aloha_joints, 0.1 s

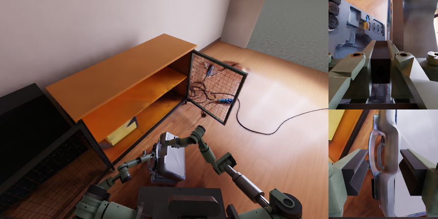R joints 158 -103 -103 -83 24 110 59, 477 70 422, 36 39 -85, -2 -90 -43, 37. L joints 79 74 -57 -115 -17 51 -72, 470 189 274, 57 -59 -57, -2 -70 71, 0. Camera -97 78 1455, 67 3 -74, 3 -100 -1
[1.383, 1.297, -0.990, -2.004, -0.289, 0.884, -1.263, 0.00, 2.760, -1.805, -1.805, -1.444, 0.414, 1.923, 1.030, 0.49]

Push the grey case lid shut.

[1.411, 1.294, -0.998, -1.988, -0.278, 0.841, -1.250, 0.00, 2.756, -1.805, -1.810, -1.440, 0.411, 1.922, 1.031, 0.50]
